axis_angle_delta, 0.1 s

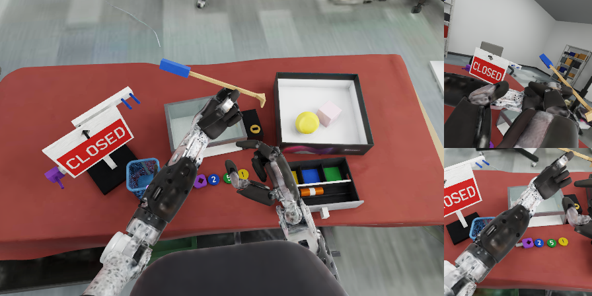R 332 -65 278, 65 76 7, 70 -63 35, 30, tips 19 13 141, 21 67 146, 4 36 88, -12 31 84, -31 31 83. L 484 -95 277, 17 -57 80, 90 -25 -37, 5, tips 14 28 138, 12 58 142, 15 37 84, 30 31 80, 47 27 75. Camera 98 -6 766, 46 -7 -89, -16 -99 -1

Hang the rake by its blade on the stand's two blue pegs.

right position: 0.0 0.0 0.0; rotation: -0.82 -0.11 0.56 0.1; gripper: 3.7; thumb: 0.0 0.0 0.0; index: 0.0 0.0 0.0
left position: 0.7 0.1 -1.0; rotation: -0.62 0.78 0.10 9.7; gripper: 0.0
